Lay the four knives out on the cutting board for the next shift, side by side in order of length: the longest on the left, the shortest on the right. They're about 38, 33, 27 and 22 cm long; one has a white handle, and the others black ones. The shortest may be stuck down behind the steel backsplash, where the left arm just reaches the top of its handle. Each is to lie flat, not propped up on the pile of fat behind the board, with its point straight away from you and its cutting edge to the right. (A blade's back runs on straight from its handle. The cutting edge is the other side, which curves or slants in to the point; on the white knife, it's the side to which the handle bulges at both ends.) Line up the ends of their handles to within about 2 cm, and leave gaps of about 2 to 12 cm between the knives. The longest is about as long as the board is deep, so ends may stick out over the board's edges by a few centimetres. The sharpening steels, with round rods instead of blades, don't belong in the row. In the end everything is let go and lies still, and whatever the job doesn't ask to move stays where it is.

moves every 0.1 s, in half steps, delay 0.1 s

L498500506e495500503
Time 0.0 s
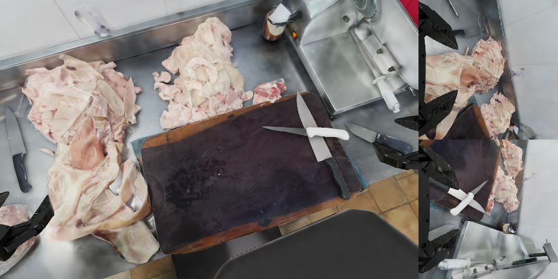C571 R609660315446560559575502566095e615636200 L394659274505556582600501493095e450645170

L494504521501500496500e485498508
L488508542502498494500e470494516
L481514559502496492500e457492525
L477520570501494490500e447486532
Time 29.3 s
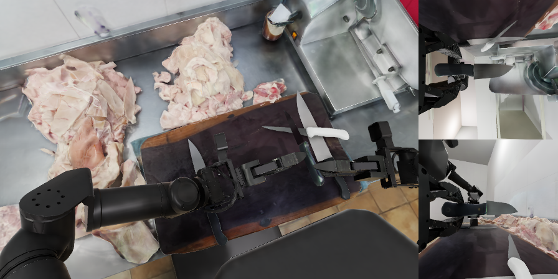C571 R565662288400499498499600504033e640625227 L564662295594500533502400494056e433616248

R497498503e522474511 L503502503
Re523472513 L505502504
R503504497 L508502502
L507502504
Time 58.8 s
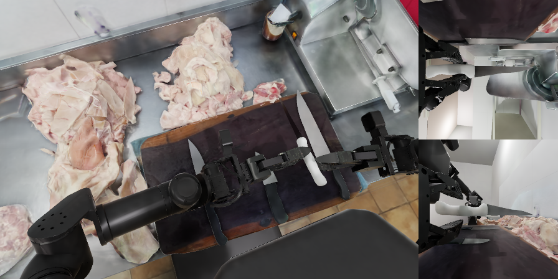C571 R564661291401499490499600502055e646616240 L567662298594502534501400501030e435628238

L458502486
L461504484497500510490
L467502484495500517490
L472498483492500527490
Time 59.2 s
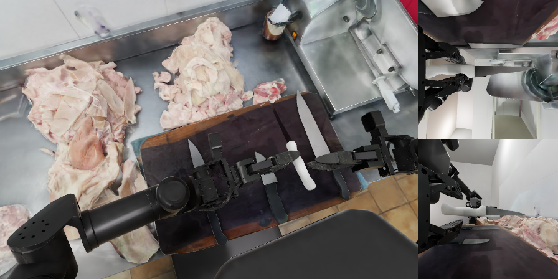C571 R564661291401499490499600502055e646616240 L560663295594506534506400503030e429625235

L472502483490500535490
L471498477492500535490e467472484
L467500476492500535490e470476483
L466504475490500535490
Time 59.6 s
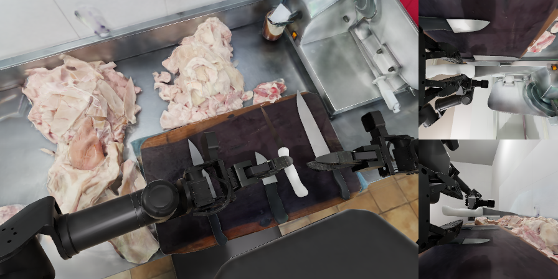C571 R564661291401499490499600502055e646616240 L554665291589532532530405511030e422619233

L466506475490500535490
L467506476490500535490
L467508476490502535490
L467510476490502535490
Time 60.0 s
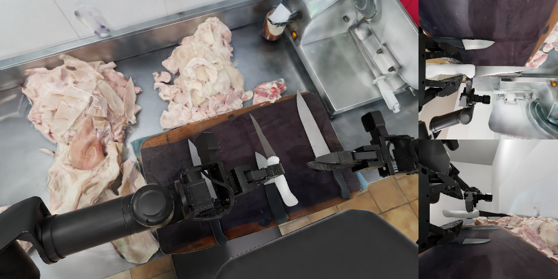C571 R564661291401499490499600502055e646616240 L547668285578556528553417518030e418614233

L467514478489500536490
L470514475490502535490e511496520
L472514473490502535490e516500523
L471516477490500535490
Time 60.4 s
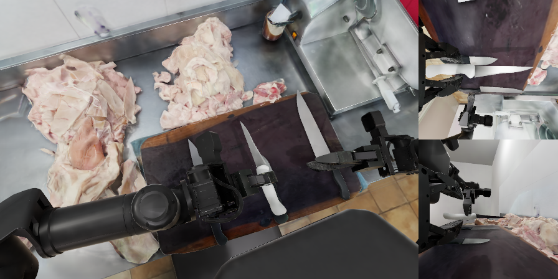C571 R564661291401499490499600502055e646616240 L539672280560577522573436524030e419611237

L474516476490502535490
L471520477487502536490
L471522477487502536490
L473524480489502536490
